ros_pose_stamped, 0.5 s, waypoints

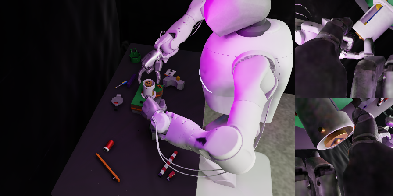R 425 -12 153, -9 48 -87, -98 -19 -1, 81, tips -61 -47 202, -59 -143 201, -28 -77 98, -6 -78 91, 12 -85 82. L 358 119 159, -9 -84 -54, 100 -7 -5, 31, tips -48 77 196, -47 117 196, -26 79 99, -6 81 93, 13 87 83. Camera 227 890 994, 16 -67 -72, -97 -22 0
right_pose: {position: {x: 0.4251, y: -0.0124, z: 0.1535}, orientation: {x: -0.746, y: 0.617, z: 0.192, w: 0.162}}
right_gripper: {position: 0.0805}
right_thumb: {thumb_x: -0.0613, thumb_y: -0.0469, thumb_z: 0.2017}
right_index: {index_x: -0.0593, index_y: -0.1433, index_z: 0.2010}
right_middle: {middle_x: -0.0280, middle_y: -0.0771, middle_z: 0.0980}
right_ring: {ring_x: -0.0064, ring_y: -0.0776, ring_z: 0.0915}
right_little: {little_x: 0.0123, little_y: -0.0847, little_z: 0.0817}
left_pose: {position: {x: 0.3585, y: 0.1195, z: 0.1587}, orientation: {x: 0.633, y: 0.607, z: -0.367, w: 0.310}}
left_gripper: {position: 0.0306}
left_thumb: {thumb_x: -0.0479, thumb_y: 0.0773, thumb_z: 0.1962}
left_index: {index_x: -0.0470, index_y: 0.1171, index_z: 0.1965}
left_middle: {middle_x: -0.0263, middle_y: 0.0793, middle_z: 0.0991}
left_ring: {ring_x: -0.0061, ring_y: 0.0815, ring_z: 0.0935}
left_little: {little_x: 0.0128, little_y: 0.0866, little_z: 0.0831}

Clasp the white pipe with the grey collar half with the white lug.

right_pose: {position: {x: 0.4255, y: -0.0144, z: 0.1578}, orientation: {x: -0.747, y: 0.616, z: 0.192, w: 0.163}}
right_gripper: {position: 0.0834}
right_index: {index_x: -0.0592, index_y: -0.1432, index_z: 0.2010}
left_pose: {position: {x: 0.3050, y: 0.2687, z: 0.1026}, orientation: {x: 0.581, y: 0.747, z: -0.200, w: 0.255}}
left_gripper: {position: 0.0314}
